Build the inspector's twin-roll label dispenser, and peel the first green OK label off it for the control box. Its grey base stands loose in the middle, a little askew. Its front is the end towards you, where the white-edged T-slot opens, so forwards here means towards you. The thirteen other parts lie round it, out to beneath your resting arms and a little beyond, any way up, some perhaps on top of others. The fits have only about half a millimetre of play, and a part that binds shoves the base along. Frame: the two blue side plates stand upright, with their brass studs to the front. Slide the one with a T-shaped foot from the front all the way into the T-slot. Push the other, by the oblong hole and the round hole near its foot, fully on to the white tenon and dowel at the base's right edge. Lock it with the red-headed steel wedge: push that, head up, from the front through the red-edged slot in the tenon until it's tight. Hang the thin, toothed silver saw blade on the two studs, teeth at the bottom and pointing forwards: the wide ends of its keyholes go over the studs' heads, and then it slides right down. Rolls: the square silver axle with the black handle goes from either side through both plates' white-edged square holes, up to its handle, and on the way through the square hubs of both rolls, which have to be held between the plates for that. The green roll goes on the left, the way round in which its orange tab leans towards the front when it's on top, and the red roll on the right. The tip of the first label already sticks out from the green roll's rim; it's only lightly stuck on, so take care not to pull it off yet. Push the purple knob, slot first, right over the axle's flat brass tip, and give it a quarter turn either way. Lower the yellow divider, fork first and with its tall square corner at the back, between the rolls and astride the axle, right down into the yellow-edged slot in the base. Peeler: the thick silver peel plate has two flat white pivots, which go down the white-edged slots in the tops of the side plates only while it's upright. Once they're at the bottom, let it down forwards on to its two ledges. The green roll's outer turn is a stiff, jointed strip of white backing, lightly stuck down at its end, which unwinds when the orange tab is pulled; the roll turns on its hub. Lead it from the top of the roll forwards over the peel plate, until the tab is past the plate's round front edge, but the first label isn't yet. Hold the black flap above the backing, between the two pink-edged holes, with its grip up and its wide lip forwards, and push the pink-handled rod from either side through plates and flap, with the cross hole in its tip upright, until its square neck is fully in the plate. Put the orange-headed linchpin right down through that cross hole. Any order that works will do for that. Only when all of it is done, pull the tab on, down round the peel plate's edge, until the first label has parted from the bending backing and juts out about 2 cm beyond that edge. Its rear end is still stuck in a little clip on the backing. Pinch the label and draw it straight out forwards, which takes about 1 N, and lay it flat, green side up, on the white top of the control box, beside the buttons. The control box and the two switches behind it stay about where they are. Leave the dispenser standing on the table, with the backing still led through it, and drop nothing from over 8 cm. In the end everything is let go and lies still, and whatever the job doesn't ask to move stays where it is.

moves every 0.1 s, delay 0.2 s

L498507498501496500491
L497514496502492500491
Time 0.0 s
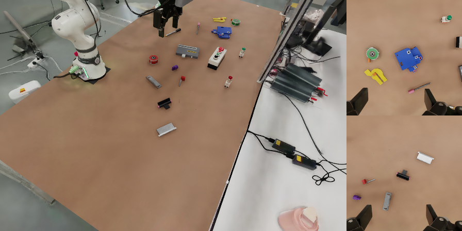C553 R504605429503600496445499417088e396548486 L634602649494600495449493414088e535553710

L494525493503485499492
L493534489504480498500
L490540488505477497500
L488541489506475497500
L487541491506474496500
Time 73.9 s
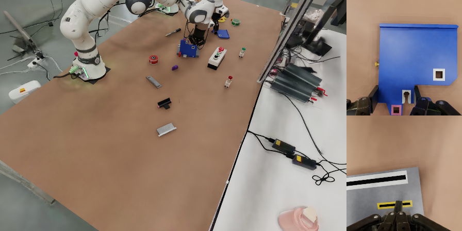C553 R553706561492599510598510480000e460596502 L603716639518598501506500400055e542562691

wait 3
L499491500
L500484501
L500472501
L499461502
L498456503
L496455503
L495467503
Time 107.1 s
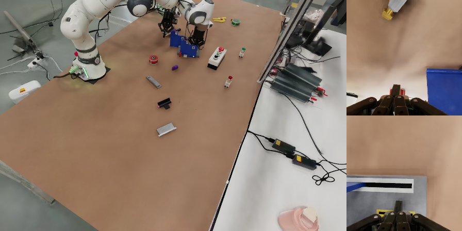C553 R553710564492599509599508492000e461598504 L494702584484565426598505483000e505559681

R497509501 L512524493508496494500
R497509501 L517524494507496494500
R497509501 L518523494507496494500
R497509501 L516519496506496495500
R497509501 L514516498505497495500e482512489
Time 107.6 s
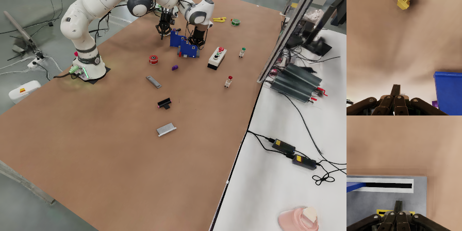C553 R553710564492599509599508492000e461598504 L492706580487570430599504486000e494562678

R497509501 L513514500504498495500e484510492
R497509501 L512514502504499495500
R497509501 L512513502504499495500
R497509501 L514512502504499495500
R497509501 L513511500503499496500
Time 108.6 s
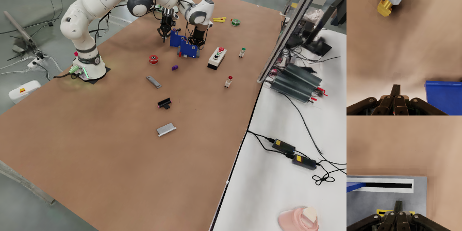C553 R553710564492599509599508492000e461598504 L495710580492574433599500489000e489565675

R497509501 L500497501
R497509501 L501497501
R497509501 L500497501
R497509501 L500497501
R497509501 L500497501
R497509501 L500497501
R497509501 L500497501
R497509501 L506499500
R497509501 L513500498
R497509501 L518502497
R497509501 L521503495e500504496
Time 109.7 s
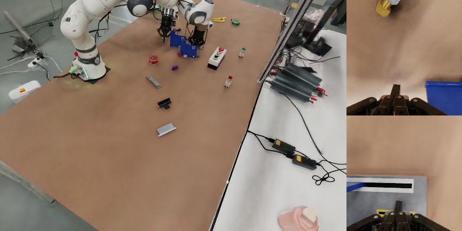C553 R553710564492599509599508492000e461598504 L496710580492574433599500488001e489565675

R497509501 L519504495e497505495
R497509501 L515505495
R497509501 L510508497
R497509501 L507510498
R497509501 L509511499
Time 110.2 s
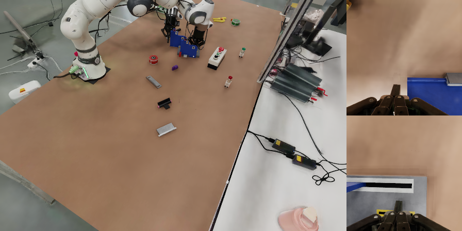C553 R553710564492599509599508492000e461598504 L504709578493574433599499489000e491565674

R497509501 L512511499e494508493
R497509501 L515510498e495508492
R497509501 L517510498
R497509501 L515509499
R497509501 L514509499
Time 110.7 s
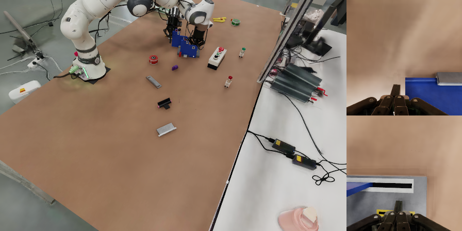C553 R553710564492599509599508492000e461598504 L509709577493573433599499488001e491566674

R497509501 L513506499
R497509501 L514504499
R497509501 L515502498
R497509501 L514500498
R497509501 L510500498
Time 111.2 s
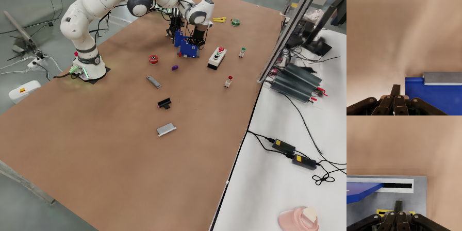C553 R553710564492599509599508492000e461598504 L515709577493574433599499488001e492566673

R497509501 L508499497
R497509501 L507497497
R497509501 L507496496
R497509501 L508496496498500503500
R497509501 L508495495498500503500
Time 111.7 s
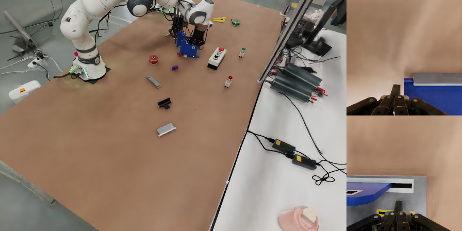C553 R553710564492599509599508492000e461598504 L518709577493575434599498488000e494566673

R497509501 L505496496498500503500
R497509501 L503496496498500503500
R497509501 L500496496498500503500
R497509501 L499496496e499499501
R497509501 L498496497
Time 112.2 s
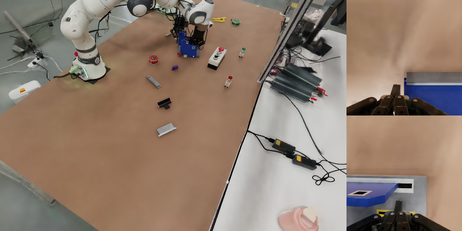C553 R553710564492599509599508492000e461598504 L520708577493574434599499488001e495566672

R497509501 L498497497
R497509501 L498497498
R497509501 L499498499
R497509501
R497509501
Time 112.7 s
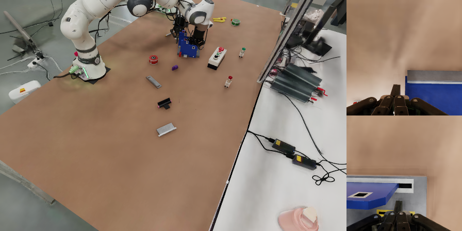C553 R553710564492599509599508492000e461598504 L520708576491573433599501488000e494566672

R497509501
R497509501
R497509501 L499501502
R497509501 L498501502
R497509501 L498501502
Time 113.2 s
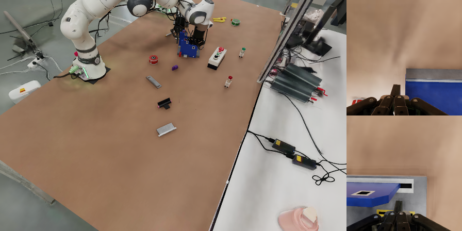C553 R553710564492599509599508492000e461598504 L520707575491573432599501488001e494566672

R497509501 L498501502
R497509501 L498501502
R497509501 L499501502
R497509501 L500501502
R497509501 L500501502
R497509501
R497509501
R497509501
R497509501
R497509501 L504500500
R497509501 L507500499
R497509501 L511500498
R497509501 L514499498
R497509501 L513499497
R497509501 L512499496
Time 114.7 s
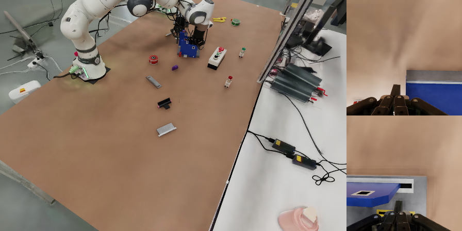C553 R553710564492599509599508492000e461598504 L521708576491574433599501487001e495566672

R497509501 L511499496
R497509501 L510499495
R497509501 L511499495
R497509501 L511498494
R497509501 L510498494
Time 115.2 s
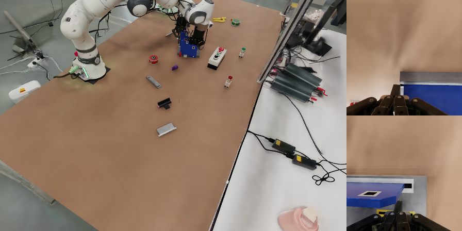C553 R553710564492599509599508492000e461598504 L524708577491574433599501488001e496566672

R497509501 L510498493
R497509501 L510498492
R497509501 L508498492
R497509501 L507498492
R497509501 L506498492
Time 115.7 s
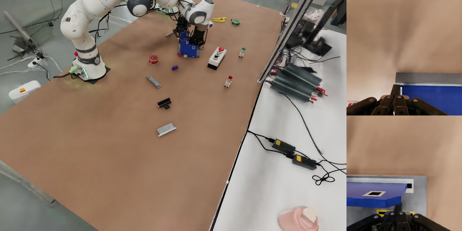C553 R553710564492599509599508492000e461598504 L526708577491575434599501488001e496566672

R497509501 L505498492
R497509501 L505498492
R497509501 L505498492
R497509501 L505498492
R497509501 L505498492
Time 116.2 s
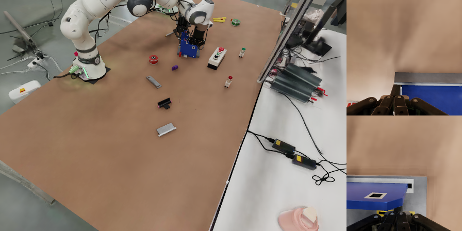C553 R554710564492599509599508492000e461599504 L526708577491574434599501488001e497566672

R496509501 L505499493
R496509501 L505499494
R496509501 L505499494
R496509501 L505499495
R496509501 L505500495
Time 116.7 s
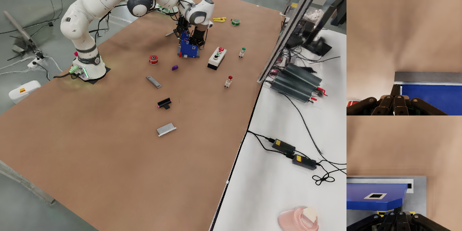C553 R554710564493599509599508492000e461599504 L526707576490573433599502487000e497566672

R496509502 L505500496
R495509502 L504500496
R495509502 L504500496
R495509502 L504500496
R495509502 L504500496
R495509502 L504500496
R495509502 L504500496
R495509502 L504500496
R495509502 L504500496
R495509502 L504500496
R495509502 L503500497500495499500
R495509502 L501500498500492499500
R495509502 L499500498500488499500
R495509502 L498500500501486498500
R495509502 L496501500501487498500
R495509502 L495501501501488497500
R495509502 L497503502501490497500
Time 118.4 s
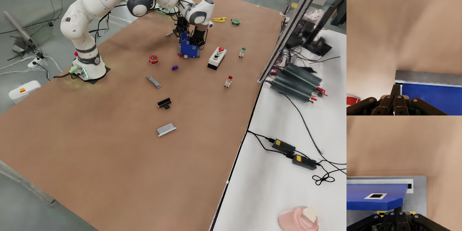C553 R554710564493599509599508492000e461599504 L526707575497573431600504499000e495566672

R495509502 L498506504502490496500
R495509502 L499508505503491496500e470511497
R495509502 L500509505503492496500e467513497
R495509502 L499510505503492497500
R495509502 L500511505503492497500
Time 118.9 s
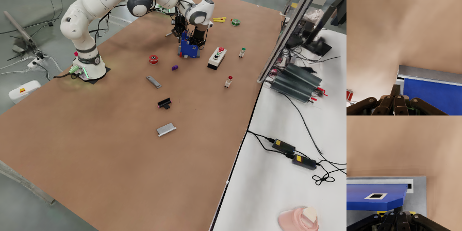C553 R554710563493599509599508492000e461599504 L525705574504572430599504510000e491566673

R495509502 L500511505503492497500
R495509502 L500511506503493497500e466517497
R495509502 L503511506503494497500e465517498
R495509502 L505511506503496497500
R495509502 L507511506503497497500
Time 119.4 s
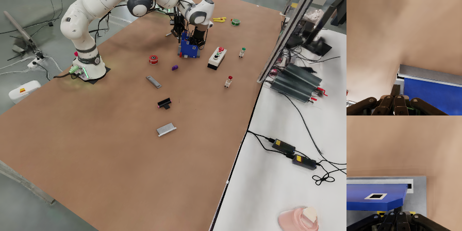C553 R554710563493599509599508492000e461599504 L525705574509572431598505518000e485568673

R495509502 L508511506503498497500e476515497
R495509502 L510510507503499497500e476515497
R495509502 L512510507503499497500
R495509502 L513510507503499496500
R495509502 L515510507502499496500
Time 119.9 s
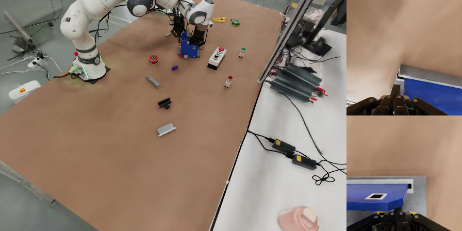C553 R554710563493599509599508492000e461599504 L525705574510572432598505519000e480571673

R495509502 L516510507502499496500e481515496
R495509502 L518510507502499497500e479516496
R495509502 L518510507502499496500
R495509502 L515510508502499496500
R494509502 L510511510503499496500
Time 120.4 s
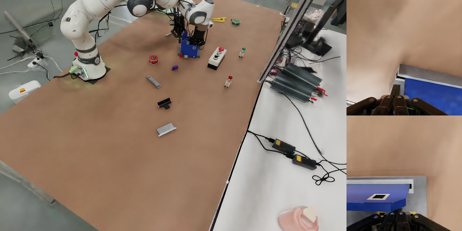C553 R554710563493599509599508492000e461599504 L527705573510572431598505519000e477572673

R494509502 L510510511503499496500
R494509502 L509510511503499497500
R494509502 L509510511503499497500
R494509502 L509510511503499497500
R494509502 L509510511503499497500
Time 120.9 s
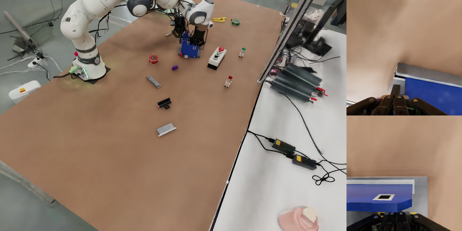C553 R554710563493599509599508492000e461599504 L527705572510572431598504519000e475573672

R494509502 L509510511503499498500
R494509502 L509509510503499498500
R494509502 L509508510503498498500
R494509502 L509508510503498498500
R494509502 L509507510503498498500
